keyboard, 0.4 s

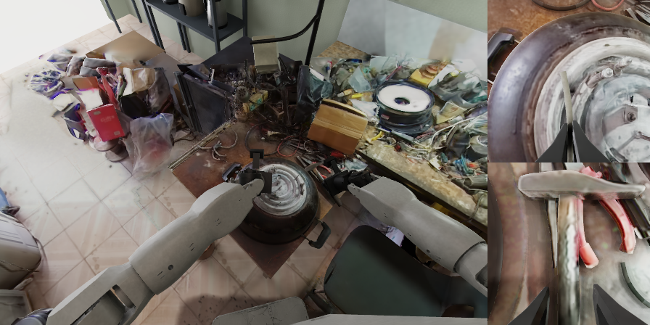R 329 897 453, -22 87 45, 89 -1 46, 36. L 39 749 387, 17 86 48, 98 -12 -13, 5. Base. Head -12 58. Camera 915, -2 85 53, 100 2 0

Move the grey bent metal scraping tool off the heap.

R> d5 f9 w3 L> d2 f5 s1 x5
